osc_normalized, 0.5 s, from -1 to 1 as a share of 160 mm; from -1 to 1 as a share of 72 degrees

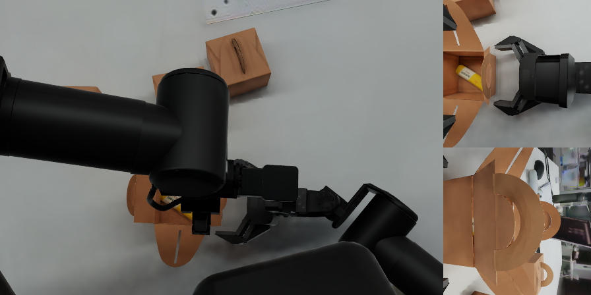R 228 40 46, 24 92 -31, 97 -25 0, 107. L 234 49 187, 0 1 -100, -97 24 0, 90. Camera 148 39 1050, 17 -4 -98, -20 -98 0

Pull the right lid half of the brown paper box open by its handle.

[-0.062, -0.224, 0.058, 0.000, 0.000, 0.000, -1.00, 0.108, 0.407, 0.114, 0.000, -0.002, 0.001, -0.69]
